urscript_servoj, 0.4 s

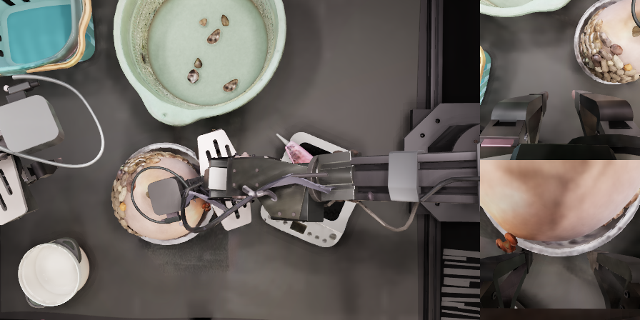R joints 3 14 23 8 35 -20, -31 -39 47, -11 34 -93, 95 30 0, 65. L joints -3 -14 21 8 74 -31, 20 165 215, 8 -16 -98, -90 -43 -1, 27. Camera 22 -132 689, -3 8 -100, 0 -100 -8
servoj([0.0514, 0.2447, 0.3990, 0.1313, 0.6038, -0.3436]) # right
rq_move(2) # right
servoj([-0.0544, -0.2502, 0.3648, 0.1316, 1.2927, -0.5458]) # left
rq_move(152) # left

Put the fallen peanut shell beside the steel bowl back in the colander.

servoj([0.0514, 0.2447, 0.3938, 0.1303, 0.6039, -0.3411]) # right
rq_move(148) # left
